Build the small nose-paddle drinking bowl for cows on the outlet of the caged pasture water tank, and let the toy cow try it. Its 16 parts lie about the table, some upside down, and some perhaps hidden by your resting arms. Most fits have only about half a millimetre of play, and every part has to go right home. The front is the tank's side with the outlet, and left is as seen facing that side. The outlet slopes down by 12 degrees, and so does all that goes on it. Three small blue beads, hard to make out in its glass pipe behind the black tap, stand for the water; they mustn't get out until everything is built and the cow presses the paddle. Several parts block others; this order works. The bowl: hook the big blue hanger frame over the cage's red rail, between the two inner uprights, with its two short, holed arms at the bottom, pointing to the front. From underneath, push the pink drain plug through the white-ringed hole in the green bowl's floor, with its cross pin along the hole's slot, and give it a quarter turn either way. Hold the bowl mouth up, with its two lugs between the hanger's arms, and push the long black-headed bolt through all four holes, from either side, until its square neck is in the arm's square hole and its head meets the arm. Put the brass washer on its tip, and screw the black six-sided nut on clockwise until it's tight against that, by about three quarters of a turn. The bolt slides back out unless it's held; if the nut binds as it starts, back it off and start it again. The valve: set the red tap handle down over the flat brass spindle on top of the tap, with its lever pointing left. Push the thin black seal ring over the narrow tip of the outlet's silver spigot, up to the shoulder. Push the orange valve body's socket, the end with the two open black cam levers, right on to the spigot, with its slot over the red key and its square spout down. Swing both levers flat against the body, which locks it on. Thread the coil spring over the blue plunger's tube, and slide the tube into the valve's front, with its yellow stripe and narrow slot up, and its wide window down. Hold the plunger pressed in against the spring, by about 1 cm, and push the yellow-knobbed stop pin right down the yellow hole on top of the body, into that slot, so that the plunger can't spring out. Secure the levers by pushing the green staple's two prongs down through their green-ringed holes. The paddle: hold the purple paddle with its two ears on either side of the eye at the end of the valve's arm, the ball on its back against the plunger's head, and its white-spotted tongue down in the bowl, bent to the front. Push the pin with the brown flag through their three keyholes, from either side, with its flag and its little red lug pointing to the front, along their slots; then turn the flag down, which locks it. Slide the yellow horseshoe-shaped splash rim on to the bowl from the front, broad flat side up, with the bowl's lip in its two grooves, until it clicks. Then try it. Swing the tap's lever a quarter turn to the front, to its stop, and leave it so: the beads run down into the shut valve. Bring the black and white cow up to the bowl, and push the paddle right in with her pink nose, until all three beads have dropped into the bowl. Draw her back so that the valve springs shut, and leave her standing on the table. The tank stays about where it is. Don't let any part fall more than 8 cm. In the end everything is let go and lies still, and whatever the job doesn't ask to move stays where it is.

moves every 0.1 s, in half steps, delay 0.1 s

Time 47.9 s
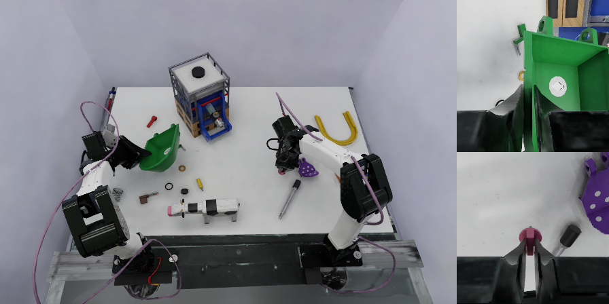C559 R559732373504596528598501481007 L438717381542559569557424530010

L583466449469506462491
L571468458474506467491
L578460454474506465491
L580456454469504464491
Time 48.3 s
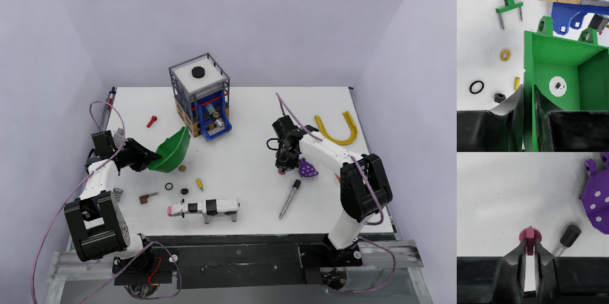C559 R559732373504596528598501481007 L447715376550561561548422539010

L569462458475504469491
L576458454470506468491
L577458450466506467491
L566462457469506470491
